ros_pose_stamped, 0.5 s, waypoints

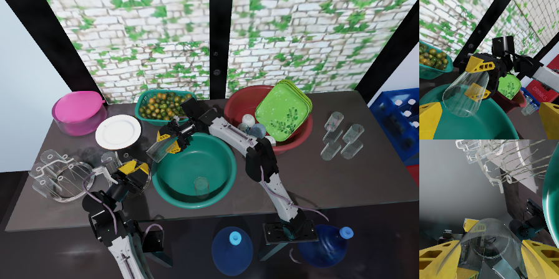R 312 176 248, -39 87 -30, -23 -40 -89, 57. L 193 249 306, 83 -55 9, -48 -64 60, 93. Camera -197 4 995, 57 -1 -82, -6 -100 -3
right_pose: {position: {x: 0.3121, y: 0.1764, z: 0.2481}, orientation: {x: -0.805, y: -0.012, z: 0.231, w: 0.547}}
right_gripper: {position: 0.0575}
left_pose: {position: {x: 0.1927, y: 0.2494, z: 0.3058}, orientation: {x: 0.676, y: 0.021, z: 0.601, w: 0.426}}
left_gripper: {position: 0.0930}

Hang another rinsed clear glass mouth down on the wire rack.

right_pose: {position: {x: 0.3027, y: 0.1912, z: 0.2857}, orientation: {x: -0.754, y: -0.008, z: 0.311, w: 0.579}}
right_gripper: {position: 0.0164}
left_pose: {position: {x: 0.1998, y: 0.2578, z: 0.3039}, orientation: {x: 0.675, y: 0.046, z: 0.606, w: 0.419}}
left_gripper: {position: 0.0940}
